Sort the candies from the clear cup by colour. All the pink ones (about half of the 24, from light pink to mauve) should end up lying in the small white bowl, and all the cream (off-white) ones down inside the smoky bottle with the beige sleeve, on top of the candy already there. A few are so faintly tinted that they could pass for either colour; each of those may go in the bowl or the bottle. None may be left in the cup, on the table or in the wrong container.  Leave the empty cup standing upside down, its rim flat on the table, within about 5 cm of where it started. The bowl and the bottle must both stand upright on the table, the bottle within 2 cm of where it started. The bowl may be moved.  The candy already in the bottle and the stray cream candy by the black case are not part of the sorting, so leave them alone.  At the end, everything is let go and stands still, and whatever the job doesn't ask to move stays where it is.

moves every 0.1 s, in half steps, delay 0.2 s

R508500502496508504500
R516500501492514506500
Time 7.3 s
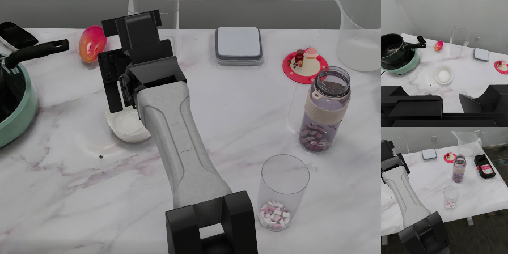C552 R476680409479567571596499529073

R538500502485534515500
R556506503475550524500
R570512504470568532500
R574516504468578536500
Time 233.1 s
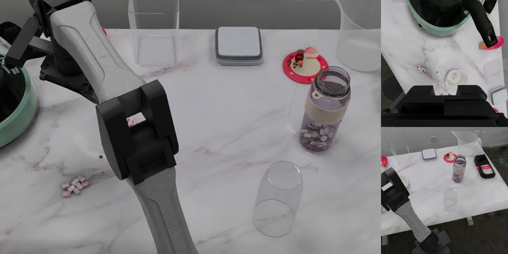C552 R456692419489598519535486593013

R651410549533576522490
R655410541535576522490
R660412526535574520490
R661414518535574518490
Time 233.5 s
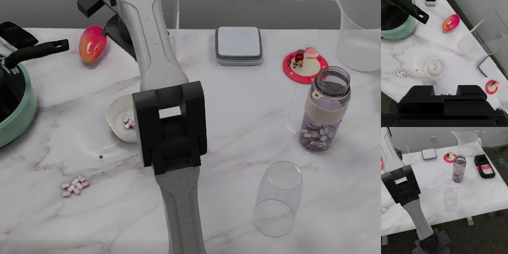C552 R483684431492594534572482567013

R663416504537574516490
R662420496537574514490
R661424478535572512490
R660434464533572512490
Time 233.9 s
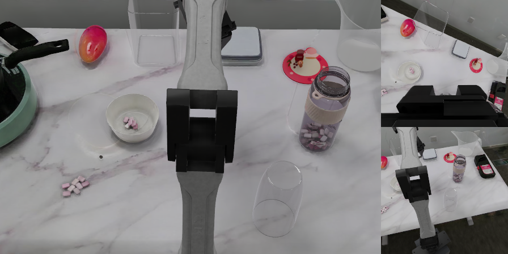C552 R513678436503588547594482529013

R658444454533572510490
R655454443529570510490
R648470435527570512490
R646482435527570512490
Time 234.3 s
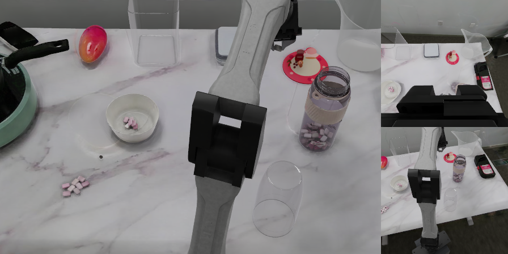C552 R544672433520581556598486486013

R598510460519554515490
R551532489513538515490
R507532512507520514490
R487530519503510512490
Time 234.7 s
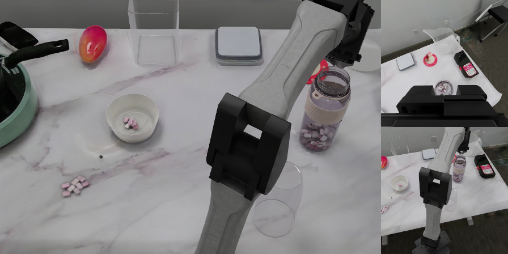C552 R569674425535577554587495450013

R487520515500504508490
R487516513
R487508511500500502515
R487506511502498502515
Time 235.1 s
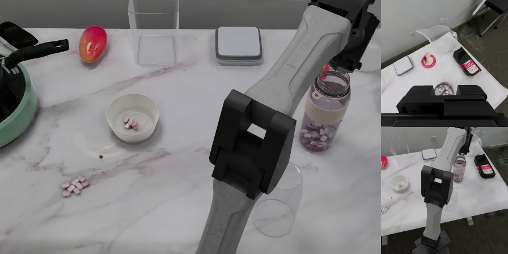C552 R571679426535578552583500444013

R487504509502498502514
R486502507
R486498507
R487498509
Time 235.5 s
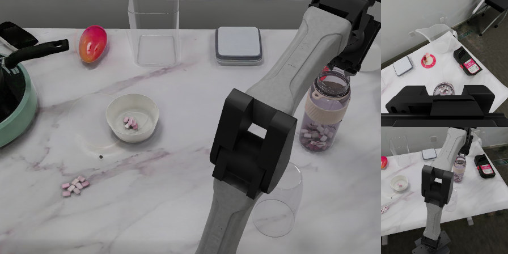C552 R571680426535578552583501444027

R487498509
R486498507
R486498507
R486498507
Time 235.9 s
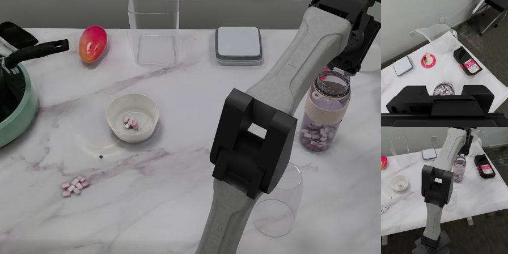C552 R571680426535578552583501444027

R487496509
R487496509
R488496507
R488496507
R488496507
R488496507
R490496507
R490496507
R490496505
R492496504
R492496504
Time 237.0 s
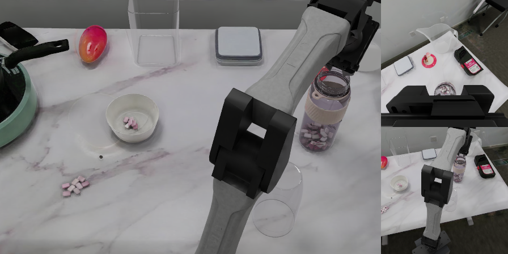C552 R570680427534578552583501444027

R492494502
R492496502
R492496502
R492496502
R492494504
R492494504
R492494504
R488456495508498494500
R483420485515498489500
R438414506514492497500
R393410524510486503500
R351430547509482511500
R335454556507482516500
R330490542497484522500
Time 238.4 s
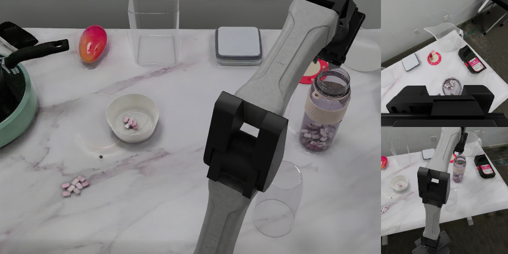C552 R559674428529579554586503449027

R332504534493486522500
R331514522489488523500
R328516512489488521500
R330516500489488519500
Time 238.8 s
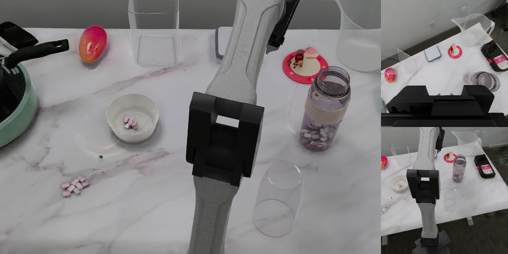C552 R529674434513584553591511460027

R333520488487488517500
R336534468481490515500
R337544454477490515500
R342550439475490512500
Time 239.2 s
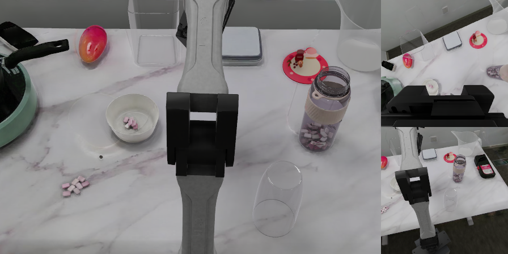C552 R499677435500588547594517469027

R347548429477490509500
R359550416476492507505
R366548408478492505505
R378548399482494503506
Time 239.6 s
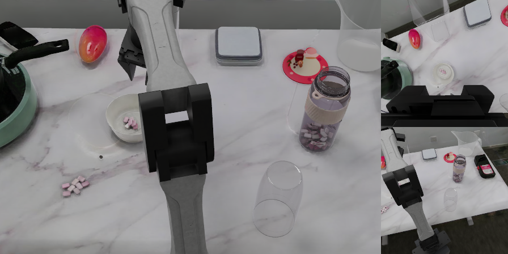C552 R471689425492595531596516476027

R385546393484494503500
R401556390484496501500
R411568393484500497500
R437570418484506495500
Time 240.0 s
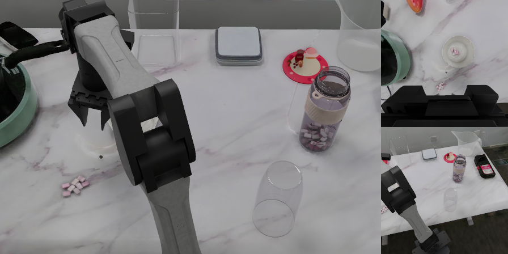C552 R450703407491598515598511482033

R453570445486510495500
R472558476492512496500
R483556485490510495500
R489540487492506494500
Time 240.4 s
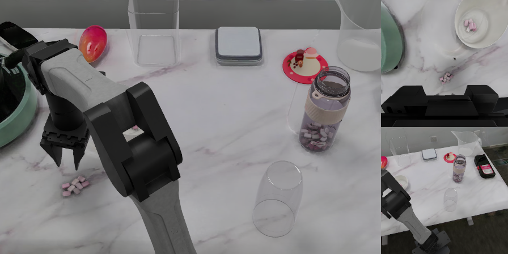C552 R439716394494600507598507481033

R487530489496504496500
R489522489
R489518491
R494512492
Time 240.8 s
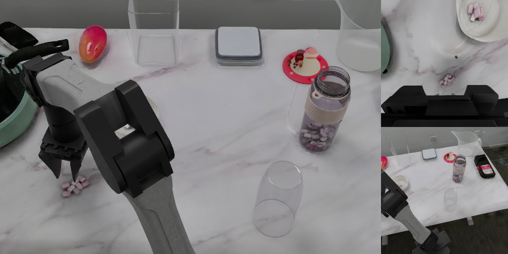C552 R437723393497600503597504478033

R498506496
R498504496
R498504498
R498504498
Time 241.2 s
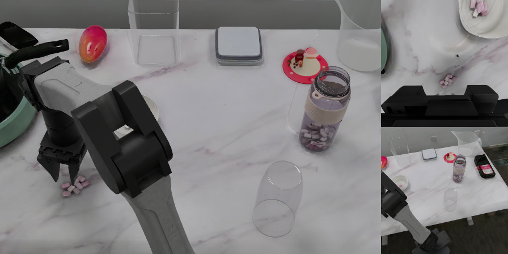C552 R437724392497600503597504477033

R498504498
R498504498
R498504498
hold
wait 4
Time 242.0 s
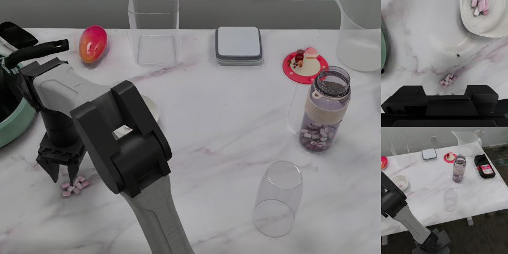C552 R436725392497600503597503477033

R498506494498508500500
R495510486496514498500
R493526482496512496500
R491538485496510496500
R493540486494508496500
R497536488494506496500
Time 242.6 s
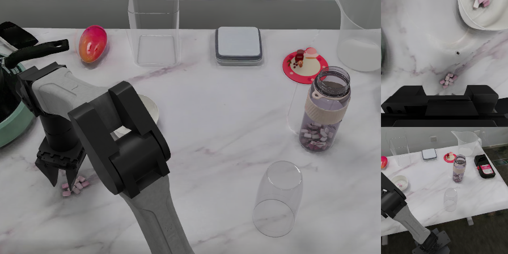C552 R435727390498600502596502473033

R498524494
R496516498
R498508498
hold
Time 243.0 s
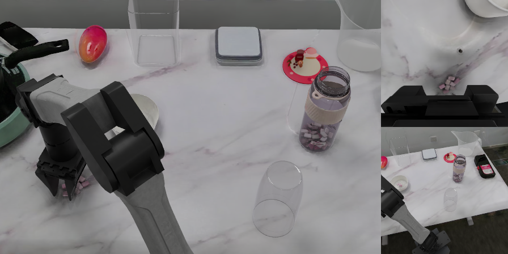C552 R435733389500600500596500471033

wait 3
R508498508498504500500
R515498517498508500500
R513498515500508500500
R511498513500506500500
R509496511
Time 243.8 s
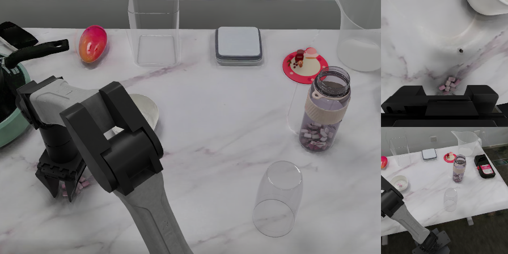C552 R435734389500600499595500470033

R509496511
R509496511
R509496510
R509496511
R507496510
R504496508
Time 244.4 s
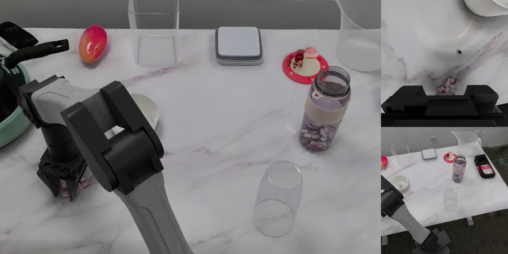C552 R435734389500600499595499469033

R504496506
R504496506
R504496506
R504496506
R502496506
R502496504
R498496504
R498496502
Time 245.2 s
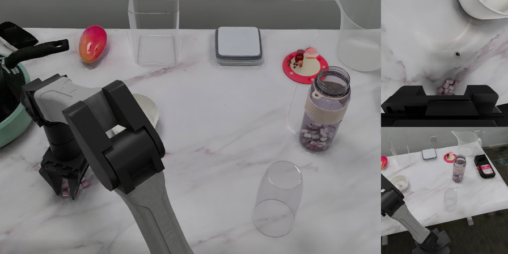C552 R436734390500600499595499468033

R498496502
R498496504
R498496502
R498496502
R498496504
R498496502
R498496502
R496502502
R496508500
R496508498
R496508498
R498506496500498500467
R498504496500498500467
R498504496500498500481
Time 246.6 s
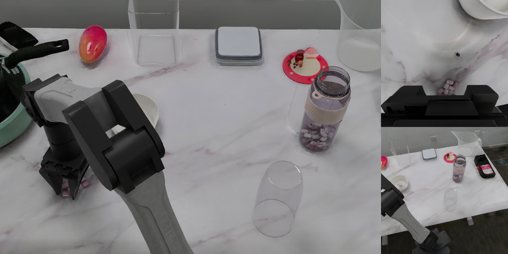C552 R436735390500600499595500467026

R498504496500498500488
R498504496500498500488
R498504496500498500488
R500504498
R500504498
R500504498
R500504498
R502504498
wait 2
R500504498
hold
R496474504506500506490
R491446511513500511490
R500408530519492515490
R509372552525484519490
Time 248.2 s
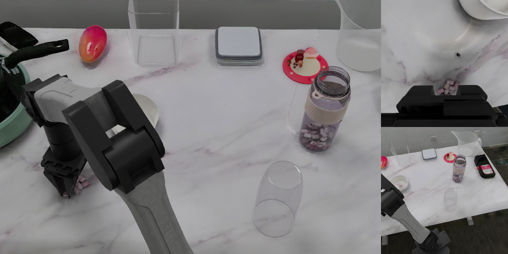C552 R436735390500600500595500467013

R534374596539468522490
R554390637554454525490
R581420649561444514490
R597438640562440502490
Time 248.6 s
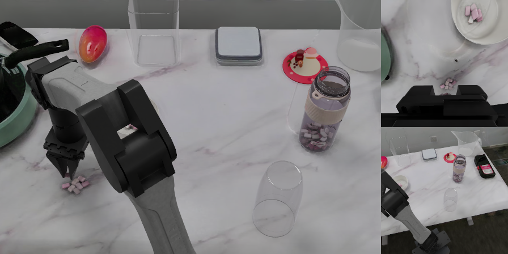C552 R439723399492599510596510474013

R608450626562438490490
R619460611561440480490
R626478599556444471490
R628490589554446465490
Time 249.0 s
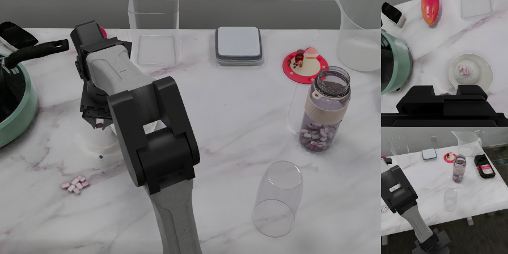C552 R453718424482590539598519502013

R581518547532458472490
R533540510511470481490
R497536490499480490490
R483532487496486496490
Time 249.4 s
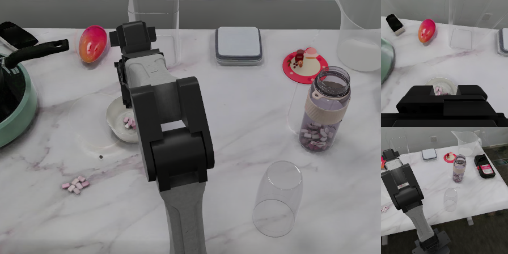C552 R471722438484581557597503523013

R481522487496490498490
R481512491496492500490
R484504495498492500515
R486500497500494500515
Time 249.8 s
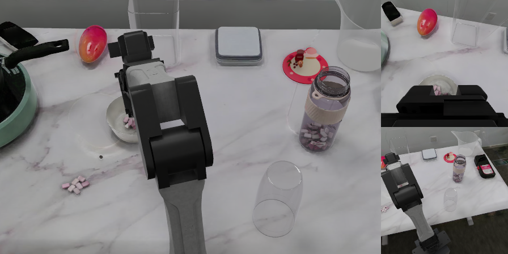C552 R471727437483582555596501528013

R486498497500494500514
R488498497500494500500
R488498499
R488496499
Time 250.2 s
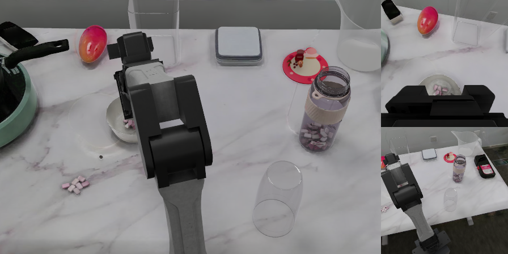C552 R471727437483582554596501528027

R488498497
R488496499
R488496499
R488496499
R488496499
R488496499
R490496499
R494496498
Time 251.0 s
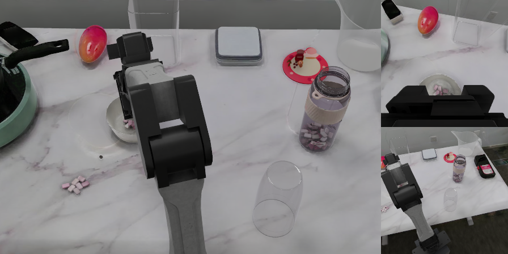C552 R470727436483582554596501528027

R496496500
R498496500
R498496502
hold
R498496502
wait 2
R498496502
R498496502
R498496502
R498460508510500503500
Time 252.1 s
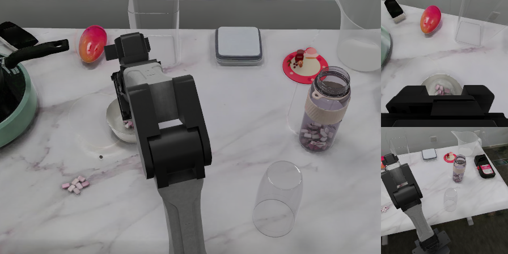C552 R469728436482583554595501530027

R497424512520500505500
R476390495514480493500
R455358479509458481500
R426366468506430470500
R416386461508410463500
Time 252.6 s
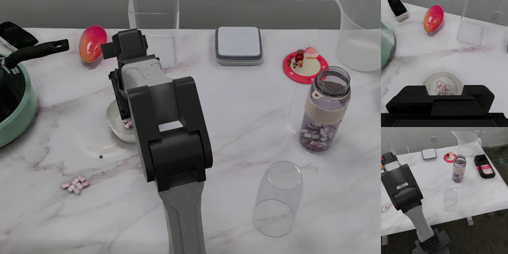C552 R468723433482585549594500535027

R421420445503398458500
R428444438501394456500
R432462438499390458500
R436478438497390458500
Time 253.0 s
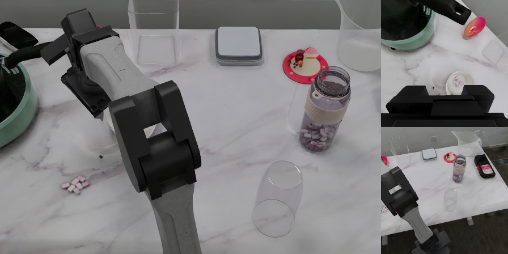C552 R453709420479592534565488575027

R436508436491392458494
R432530432488396461494
R445558451486430471500
R460576470489464481500
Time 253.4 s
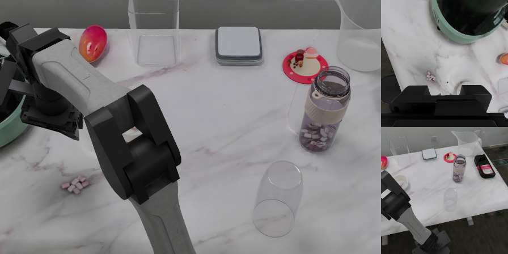C552 R441707404485598513509488599021

R481566491493490488500
R494552496498500492500
R500540492498502492500
R501536488498504492500
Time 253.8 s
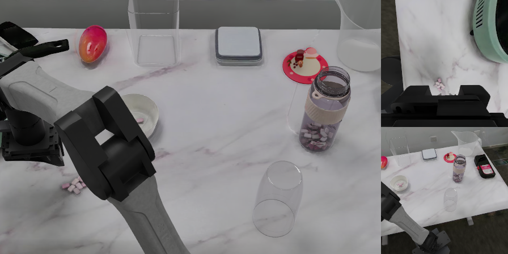C552 R434719398493600503485496599020

R503530490498506492500
R508526492500506494500
R508518496500506496500
R510512497502506496500
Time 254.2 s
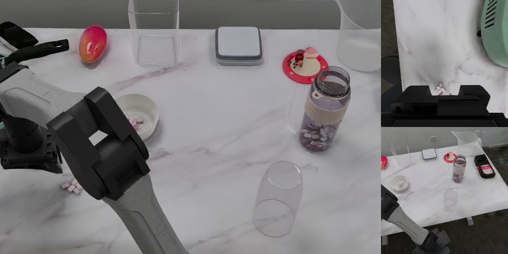C552 R432723396495600501484499599020

R510508497502506496500
R510508497502506496500
R510508497502506496500
R510508499502506496500
R510508499502506496500
R510508499502506496500
R510508499502506496500
R510508499502506496500
R508506500502506496500
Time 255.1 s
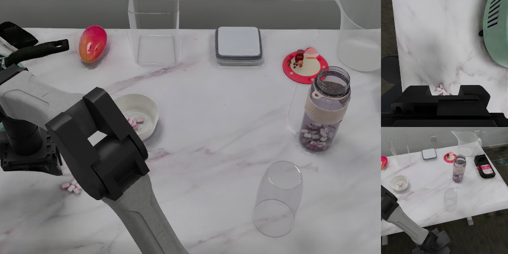C552 R432724396496600500484499599020

R506504500
hold
hold
hold
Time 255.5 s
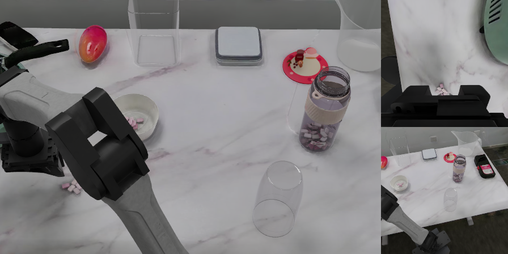C552 R433725396497600501487499599020

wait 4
R502508498
R504516496498502498500
R503530490496504496500
R499540486494504496500
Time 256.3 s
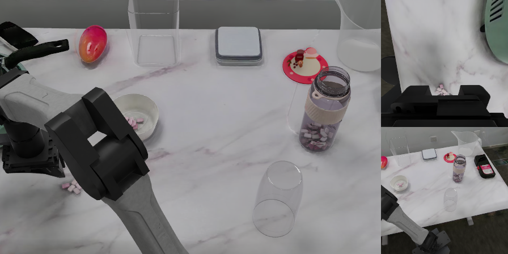C552 R434726396498600501487498599020

R499544484494504494500
R499538484494504494500
R497526490
R496518496
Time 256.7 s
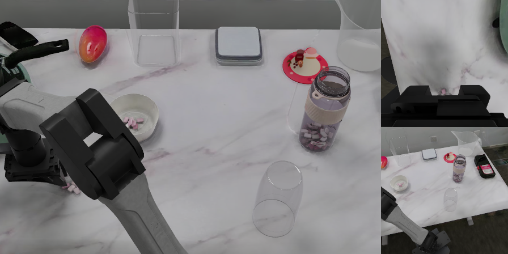C552 R434732394500600499489501599020

R498510500
R500506500
hold
hold
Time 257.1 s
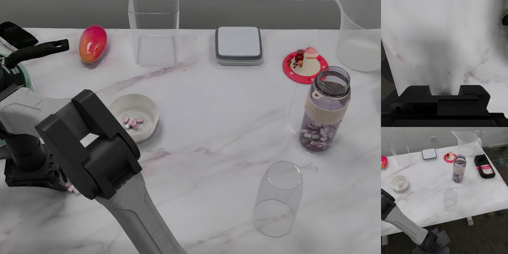C552 R433735393501600498490502599020

R500502500498500500480
R500502500498500500480
R500502500498500500493
R500502500498500500493
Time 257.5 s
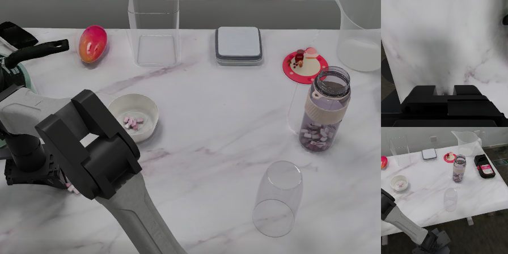C552 R433735393501600498490502599008

R500502500498500500493
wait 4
R494472506504500506493
R489444511511500513493
R483396521513504515493
R480350529515506517493
R483310555526520529493
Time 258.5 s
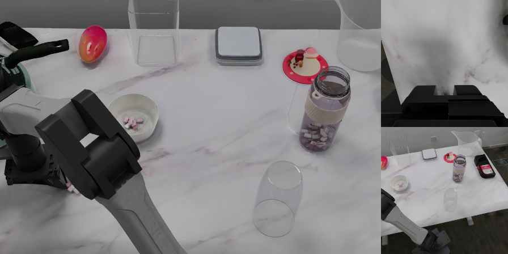C552 R434734393502600497490503599007

R496296570534534538493
R538322592539560546493
R565356612541580552493
R587402617539592554493
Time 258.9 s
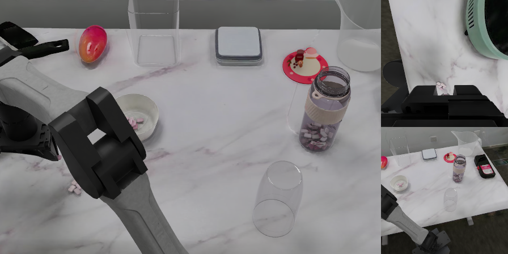C552 R433712399494600505499495600007

R599434610535596554493
R614462589529594554493
R621472579527594554493
R626496565523592555493
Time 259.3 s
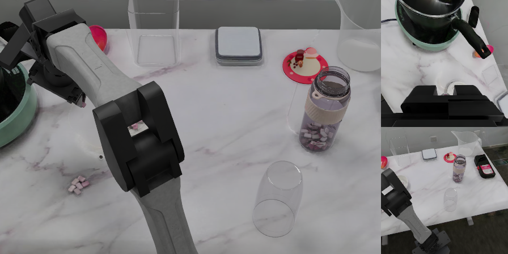C552 R445700423476590536549479585007

R626514557523588555493
R590564525505570542493
R554606501486550529493
R513608483479530519493
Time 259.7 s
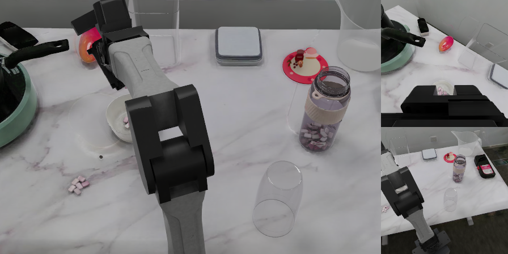C552 R467705439479576561587486548007

R491606479477516511493
R487572477483510509493
R485538485492506506493
R485510491498504506493
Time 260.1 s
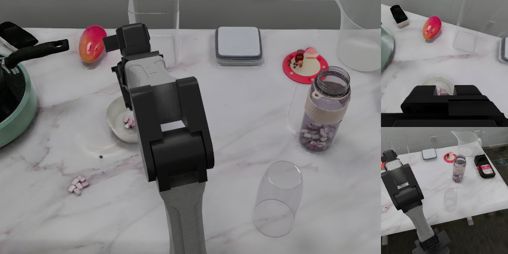C552 R471724438483581556594497533007

R486500493
R488500493500500504520
R490500493500500504520
R492498492500498504517
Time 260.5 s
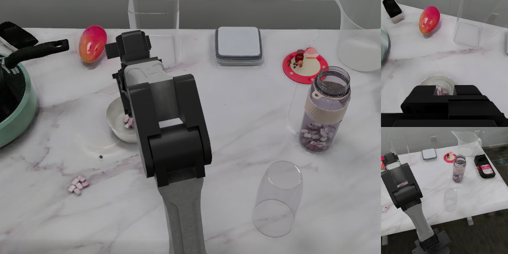C552 R470727437483583554595500530008

R492498492
R492498494
R492498494
R494496494
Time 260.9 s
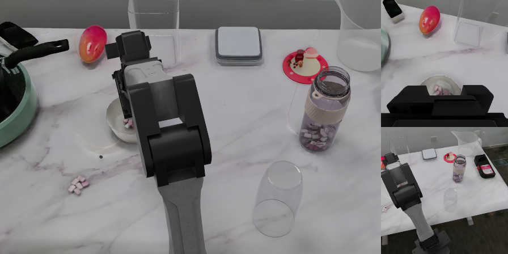C552 R470727437483583553595500530026

R494496494
R494496494
R494496494
R494496494
R494494494
R494494494
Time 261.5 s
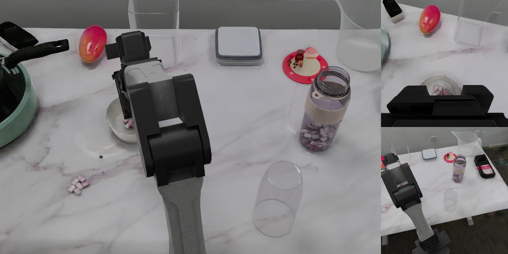C552 R470728437483583553595501530026

R494490498
R494490498
R494488500
R494452504512500503500
R493418510522500507500
R480388493520478493500
R467364478515454477500
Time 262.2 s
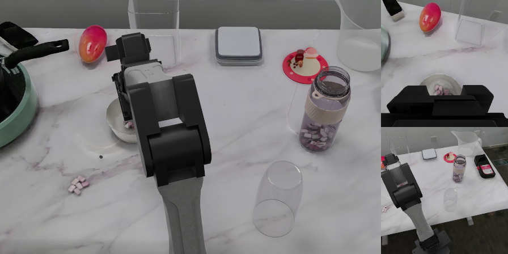C552 R470728436482583553595501531026

R452374465512424461500
R444388473517406455500
R450410467517394453500
R454424465517388451500
